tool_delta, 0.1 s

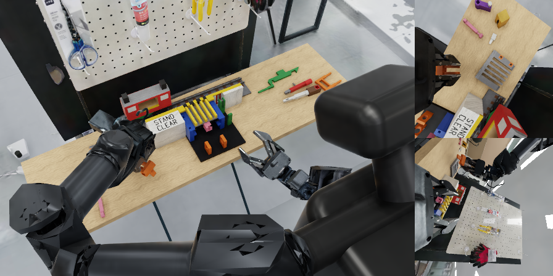R 116 847 565, -74 -40 54, 67 -36 65, 57. L -193 905 528, -9 98 17, 52 -10 85, 23. Camera 1080, 0 83 56, 100 0 0

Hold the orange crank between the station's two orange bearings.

R500500500500500500499 L484520491496502502477
